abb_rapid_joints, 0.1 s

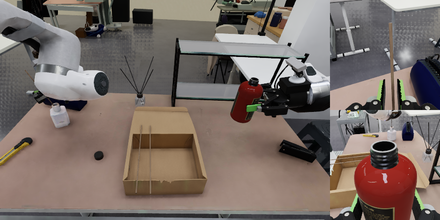R joints 49 -31 -57 -147 56 115 -120, 421 -261 221, 8 96 -26, 100 -8 0, 70. L joints -20 -4 3 -138 81 109 -133, 531 478 158, 38 86 -35, 92 -39 5, 20. Camera -54 20 554, 78 -3 -62, 0 -100 4
T_ROB_R: MoveAbsJ [48.8,-31.4,-57.3,-147.3,56.1,115.3,-120.4], vmax, fine, tool0;
T_ROB_R: g_MoveTo 69.9;
T_ROB_L: MoveAbsJ [-20.2,-3.5,3.1,-138.2,80.6,109.4,-133.3], vmax, fine, tool0;
T_ROB_L: g_MoveTo 20.4;

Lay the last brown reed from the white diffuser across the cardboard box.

T_ROB_R: g_MoveTo 29.5;
T_ROB_L: MoveAbsJ [-20.1,-3.1,3.3,-138.0,80.9,109.6,-133.6], vmax, fine, tool0;
T_ROB_L: g_MoveTo 19.7;
